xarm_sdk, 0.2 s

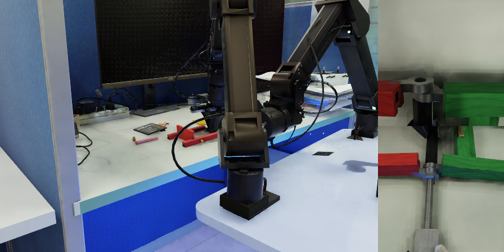R 187 64 17, 82 -14 -55, -15 -99 4, 15. L 319 41 16, 18 -3 -98, -16 -99 0, 11. Camera -294 702 267, 71 -65 -26, -68 -74 0
right.set_servo_cartesian([186.6, 63.6, 16.8, 176.4, -56.3, -5.6])
right.set_gripper_position(148)
left.set_servo_cartesian([318.5, 41.2, 15.8, -179.8, -10.6, -9.3])
left.set_gripper_position(106)

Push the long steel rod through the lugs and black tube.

right.set_servo_cartesian([199.2, 62.4, 17.8, 178.8, -56.4, -8.6])
right.set_gripper_position(0)
left.set_servo_cartesian([318.1, 41.2, 15.8, -179.8, -10.4, -9.3])
left.set_gripper_position(0)
